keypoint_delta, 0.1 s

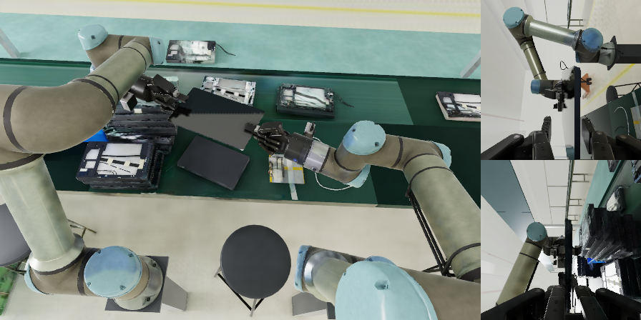R 43 609 474, -90 0 44, 0 100 0, 8. L -151 608 566, 90 0 -44, 0 100 0, 40. Camera 927, 2 85 52, 100 -2 0

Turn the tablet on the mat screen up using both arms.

R503501499499508499499493499 L493501504500504499500495499
